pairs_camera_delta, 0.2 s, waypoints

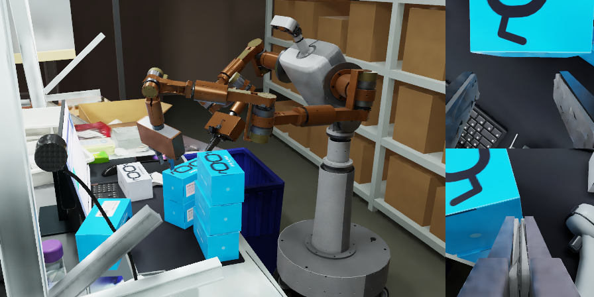R -51 3 1707, -56 80 -22, -60 -21 77, 0. L -183 48 1487, 8 76 64, 77 36 -53, 39. Camera 1279, 0 -94 -34

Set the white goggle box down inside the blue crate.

R: position x=-4 y=-5 z=+2 rotation rx=+0.7 ry=-0.1 rz=-0.4 grip=+1 | L: position x=+1 y=-9 z=-4 rotation rx=-0.7 ry=-0.9 rz=+0.4 grip=+1
